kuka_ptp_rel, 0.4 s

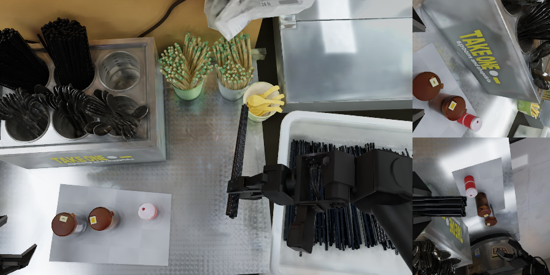R joints -27 -66 32 -106 1 -49 54, 350 -159 303, 2 79 -61, 32 57 76, 24. L joints 76 56 49 -133 43 16 -27, 289 329 201, 55 -53 -64, -69 -72 0, 88. Camera 273 -88 1159, 22 -1 -98, -6 -100 0

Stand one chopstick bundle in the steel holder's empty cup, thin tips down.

R: PTP_REL {A1 -12.90, A2 14.23, A3 10.59, A4 7.41, A5 -20.87, A6 17.85, A7 -21.54}
R: GRIP(10.1)
L: GRIP(87.7)
